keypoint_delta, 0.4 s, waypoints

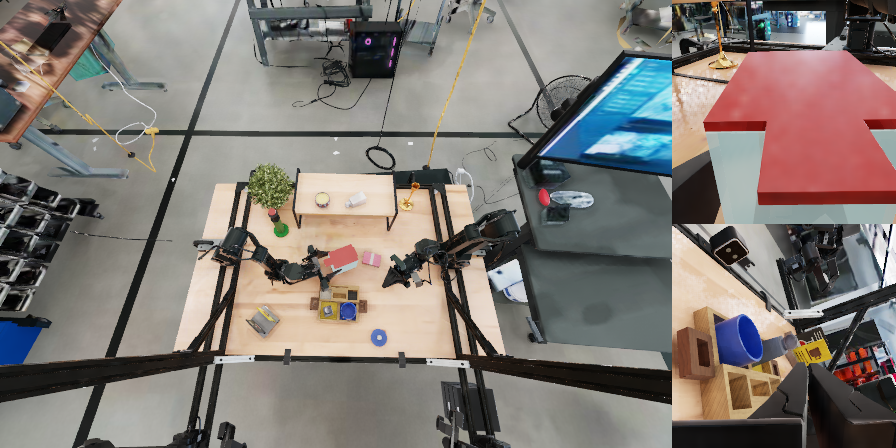R 172 908 178, -79 13 -60, -32 -92 24, 0. L -7 963 279, 92 15 38, 38 0 -92, 70. Camera 1037, 0 91 42, 100 0 0

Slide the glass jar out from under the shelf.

R500500500 L504501493497500505507500488
